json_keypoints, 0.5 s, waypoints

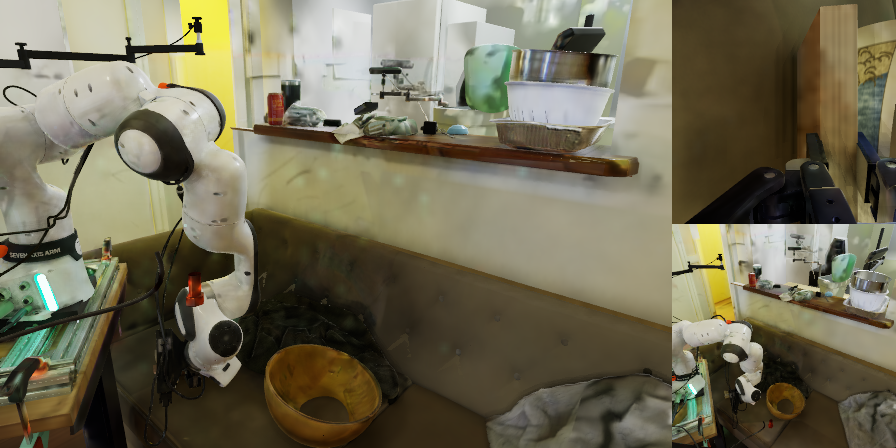R 228 70 89, -29 73 -62, 2 65 76, 19. Camera 312 -950 780, 29 91 -31, 95 -30 0
{"arm": {"points": [262.4, -17.9, 163.9, 227.5, 56.7, 74.4, 228.1, 82.4, 104.2]}}

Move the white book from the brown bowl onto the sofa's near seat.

{"arm": {"points": [263.8, -23.0, 129.7, 229.8, 40.7, 26.0, 231.4, 91.5, 87.1]}}
